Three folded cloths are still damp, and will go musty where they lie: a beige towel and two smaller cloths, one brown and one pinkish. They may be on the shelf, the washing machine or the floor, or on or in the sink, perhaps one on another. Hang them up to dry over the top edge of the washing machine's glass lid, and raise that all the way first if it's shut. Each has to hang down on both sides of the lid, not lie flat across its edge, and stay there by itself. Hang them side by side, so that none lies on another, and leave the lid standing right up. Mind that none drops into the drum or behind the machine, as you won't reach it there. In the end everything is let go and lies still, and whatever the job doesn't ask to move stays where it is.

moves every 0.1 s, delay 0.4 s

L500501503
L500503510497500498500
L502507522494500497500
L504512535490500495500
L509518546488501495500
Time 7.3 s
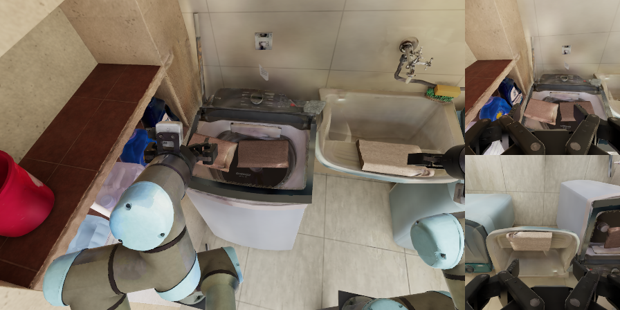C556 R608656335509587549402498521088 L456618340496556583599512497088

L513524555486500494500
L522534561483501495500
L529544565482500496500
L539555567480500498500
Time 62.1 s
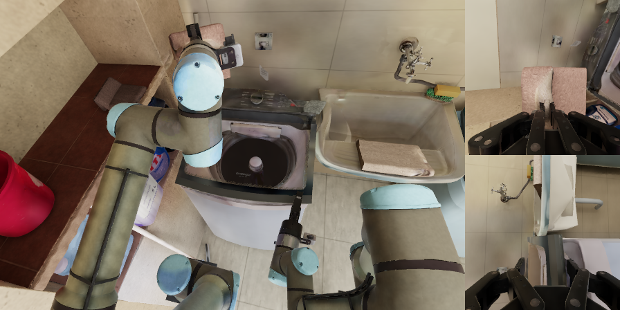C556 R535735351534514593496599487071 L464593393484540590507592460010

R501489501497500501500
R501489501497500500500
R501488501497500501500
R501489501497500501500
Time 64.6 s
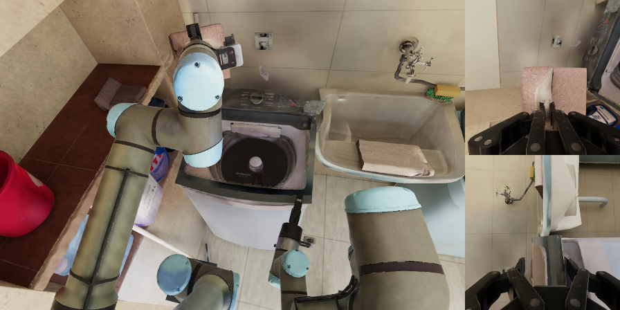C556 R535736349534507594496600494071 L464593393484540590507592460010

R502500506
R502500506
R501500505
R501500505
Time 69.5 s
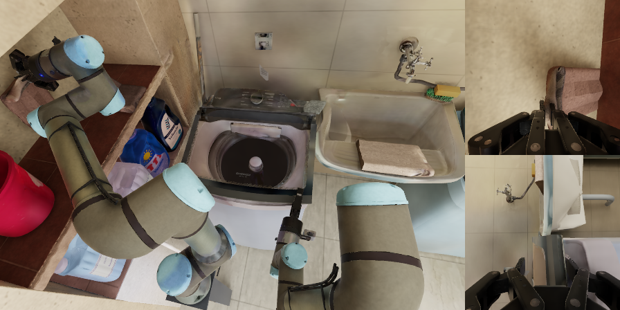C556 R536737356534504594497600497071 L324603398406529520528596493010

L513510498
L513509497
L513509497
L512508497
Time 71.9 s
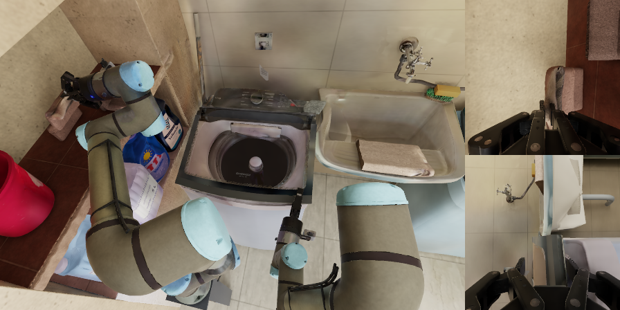C556 R536737356534504594497600497071 L352620392406529520528596494010

L512511498
L512510498
L512510497
L512510498
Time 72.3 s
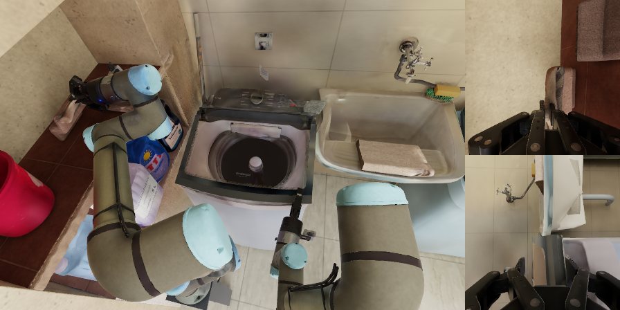C556 R536737356534504594497600497071 L356623391407530520529595494010

L511511498500500499490
L511511498
L511512498
L511512498
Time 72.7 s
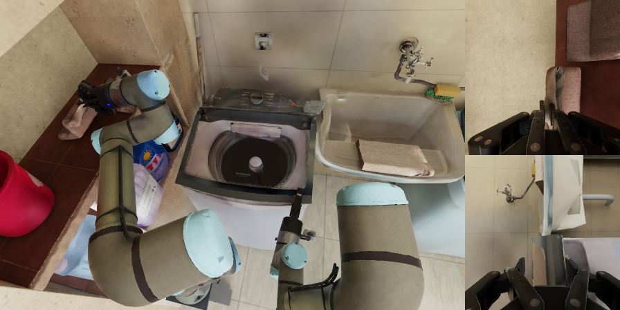C556 R536737356534504594497600497071 L360627390407530520529595494010

L511512498
L511512498500500499490
L511512498
L510512498
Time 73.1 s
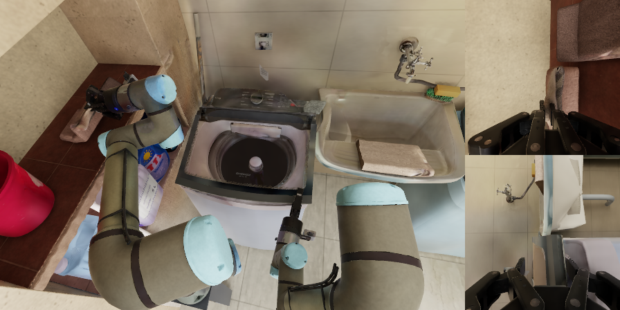C556 R536737356534504594497600497071 L364631390407531519530595494010

L510511498
L508510499
L508509499500500499490
L507508499
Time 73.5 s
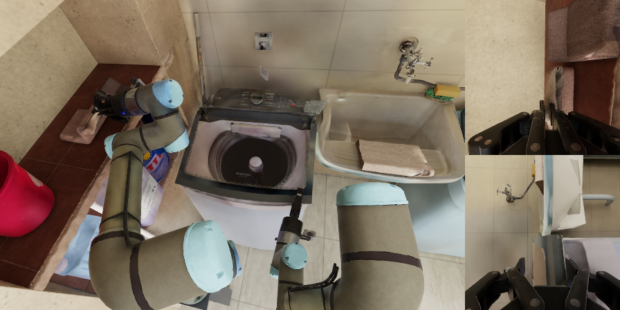C556 R536737356534504594497600497071 L368636389407532519531595494010

L506508499
L505507499
L505506500
L505505500
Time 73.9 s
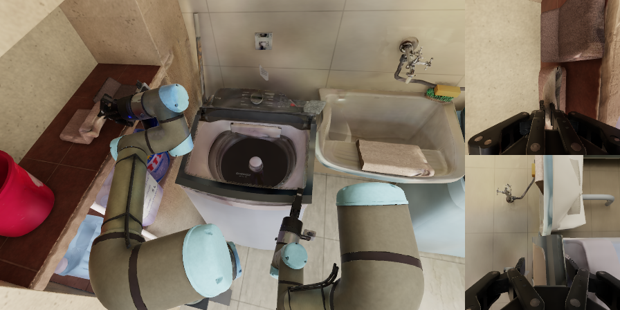C556 R536737356534504594497600497071 L371639388407532519531595494010

L504505500499500499490
L504506500
L504504500
L504503500
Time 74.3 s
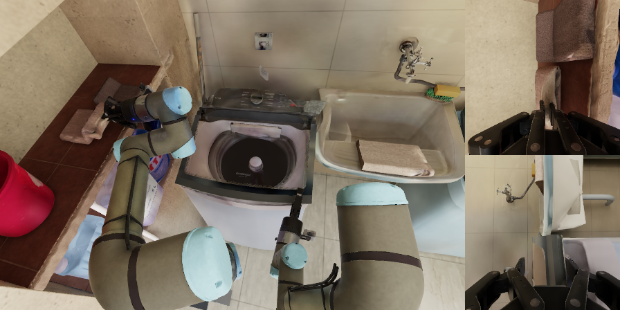C556 R536737356534504594497600497071 L373642388407532519532595494010

L503503499
L502503500
L502503500
L502503500
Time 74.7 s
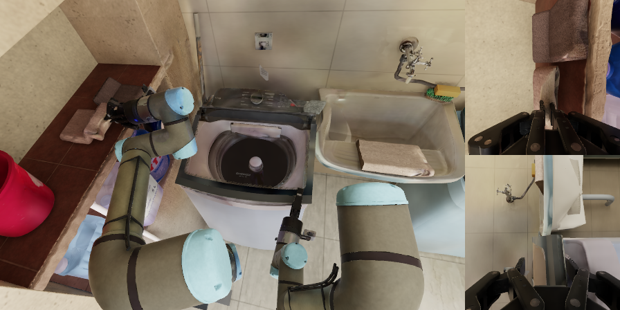C556 R536737356534504594497600497071 L374643388408533519533594493010

L503503500
L502503500
L502503500
L502503500
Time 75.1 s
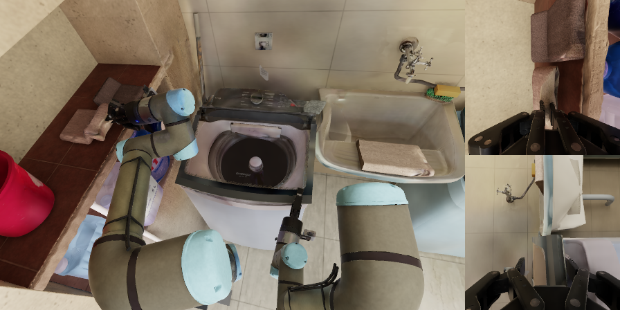C556 R536737356534504594497600497071 L375644387408533519533594493010

L502502500
L502503500
L502503500
L503503500
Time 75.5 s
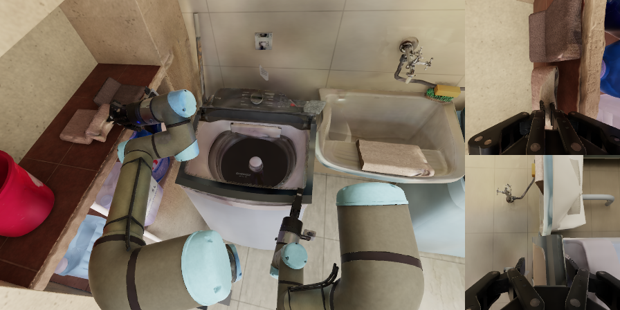C556 R536737356534504594497600497071 L375645387408533519533594493010

L502502501
L502502501
hold
hold
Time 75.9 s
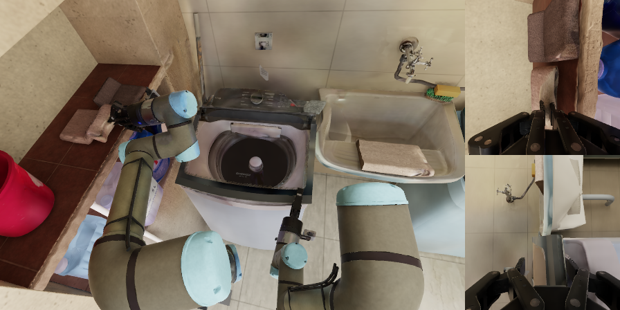C556 R536737356534504594497600497071 L376646387408533519533594493010

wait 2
L503503499498501493490
L506506499497501487490
L507505498497500483490
L507506498497500484490
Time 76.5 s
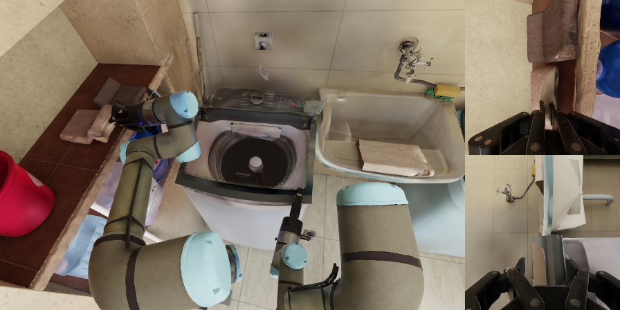C556 R536737356534504594497600497071 L376646387408533519533594493010

L506506498497500484490
L506507498497500485490
L504504499498500490490
L503504499499500491490
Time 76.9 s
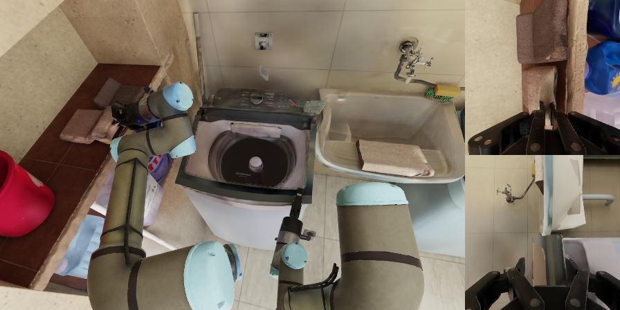C556 R536737356534504594497600497071 L378649387414548518547588489010

L503504499499500490490
L503504499498500489490
L502502499499500494532
L500500500500500498532
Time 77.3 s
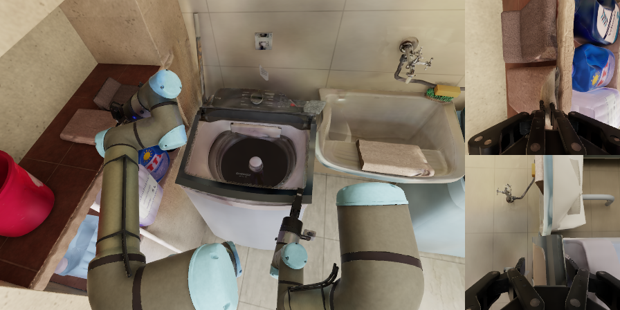C556 R536737356534504594497600497071 L380652386423562516561578486010

L500499500500500500532
L500499500500500500520
L500499500500500500508
hold
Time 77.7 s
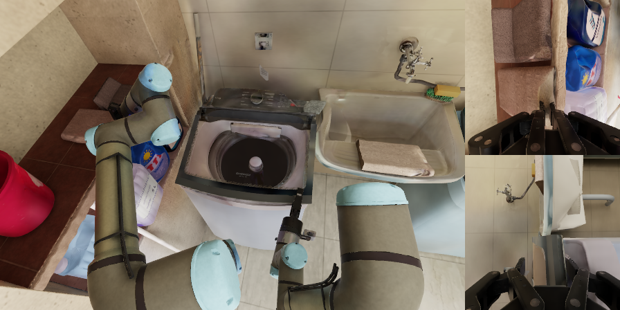C556 R536737356534504594497600497071 L381653386430570515568571485015

hold
hold
hold
hold
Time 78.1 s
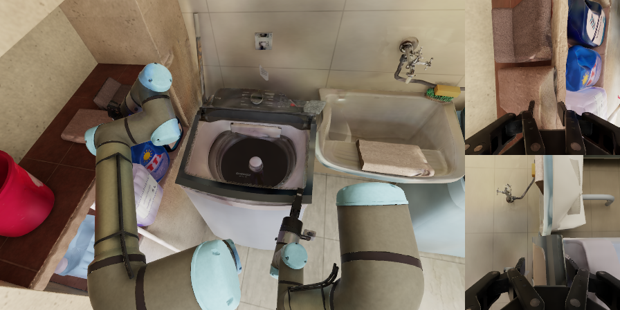C556 R536737356534504594497600497071 L381653386430570515568571485042

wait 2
L499498500498500493500
L498496501497500485500
L497495501496500480500
L497496501496500479500
L497495500495500480500
L497495501495500479500
L497495501495500480500
L497495501496500479500
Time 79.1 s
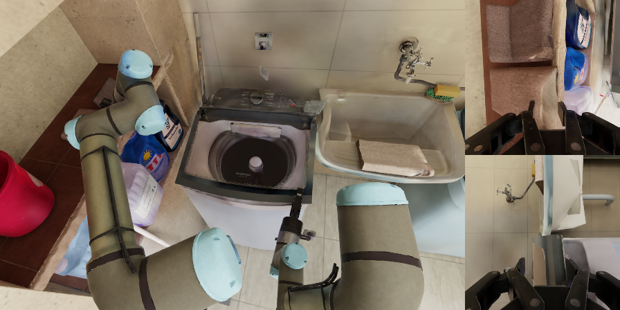C556 R536737356534504594497600497071 L381651386444582512580557482042

L498497500497500487500
L499499500499500494500
hold
hold
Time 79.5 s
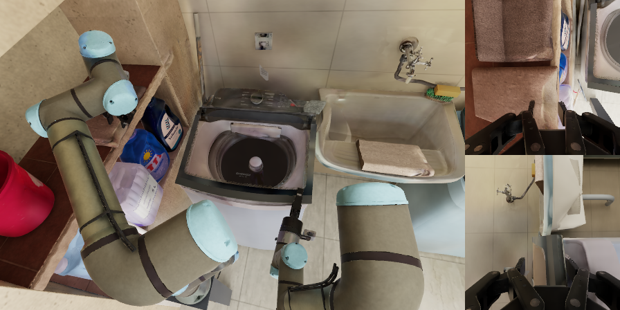C556 R536737356534504594497600497071 L380649386468594507592533479042

hold
R500497500
R499494500
R499491500500501501500
R499491499
R499490499499501501500
R499489500
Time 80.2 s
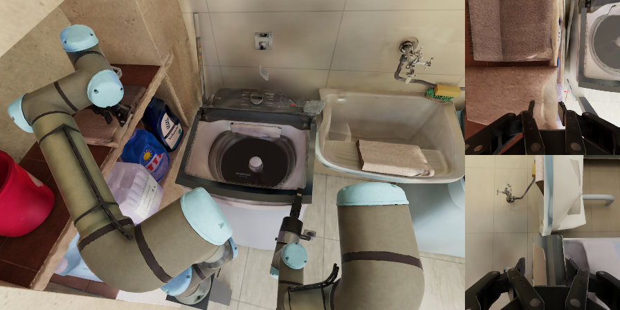C556 R536736356534504594497600496071 L380649386476597505595525479042

R499488500498501500500
R499487500
R499486500498501500500
R499486500498501501500
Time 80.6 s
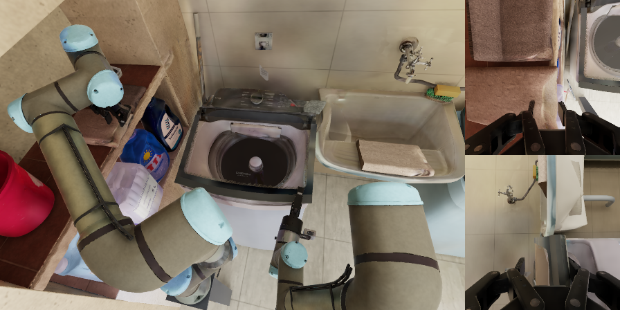C556 R536733355535505593496600496071 L379649386476597505595525479042

R499486501
R499486501498501501500
R499486501
R499485501498502500500
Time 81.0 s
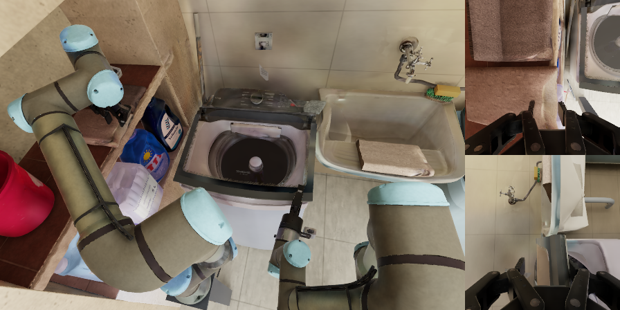C556 R536729355536507593497600494071 L379649386476597505595525479042

R499485501
R499485502498501500500
R499485502498501501500
R499485502
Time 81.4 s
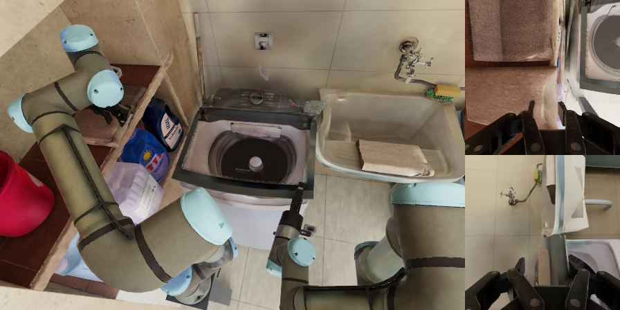C556 R536724356538510592496600491071 L379649386476597505595525479042

R499485502499501500500
R499485503498501500500
R499484503
R499484504498500501500
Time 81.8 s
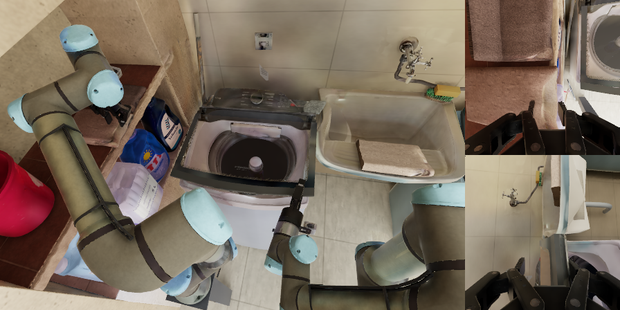C556 R536719356540512591496599489071 L379649386476597505595525479042

R499484504497499501500
R499485504496499501500
R499485504497499501500
R500485504497499501500
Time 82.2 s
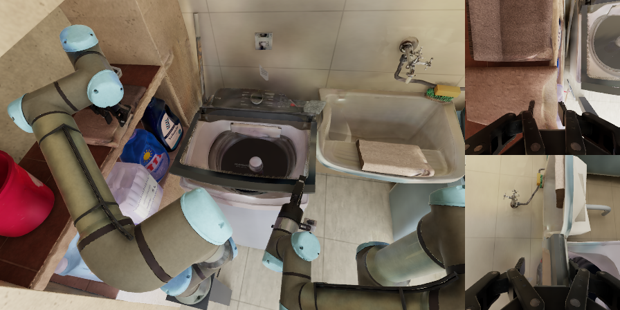C556 R537714357541514590496599486071 L379649386476597505595525479042

R500484505497499502500
R500484505497499502500
R500485505497499501500
R500484505497498501500
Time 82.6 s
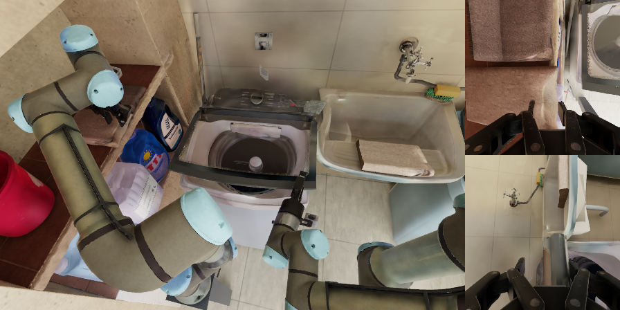C556 R537709358540518590496598482071 L379649386476597505595525479042

R500484506496499502500
R500484506496499502500
R500485506496499501500
R500483507497498501500
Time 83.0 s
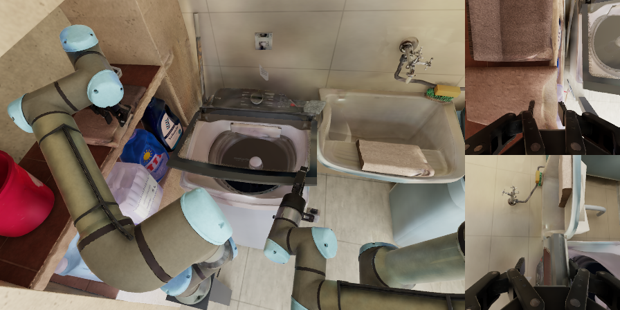C556 R537704360539523589495597477071 L379649386476597505595525479042

R500483507497499502500
R501482507497499502500
R501482507497499502500
R501482508497499502500
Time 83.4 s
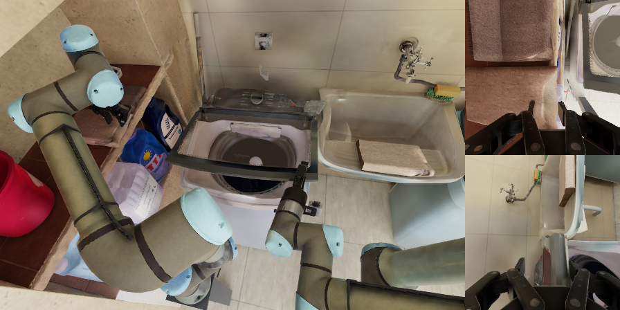C556 R537700361537529588494596471071 L379649386476597505595525479042

R501482509497499502500
R501482509497499502500
R501482509496499502500
R501481509496499502500
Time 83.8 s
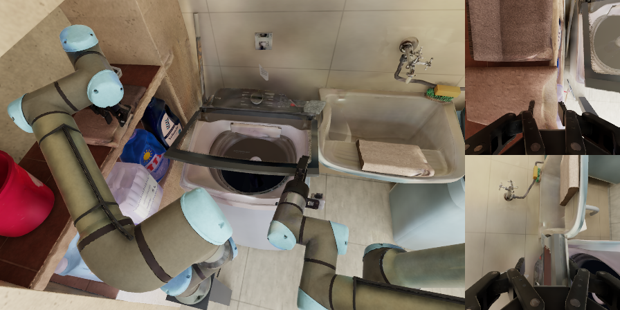C556 R538695364536534587493594466071 L379649386476597505595525479042

R501481510496499502500
R502481510497499502500
R502481511497499502500
R502481511497498502500
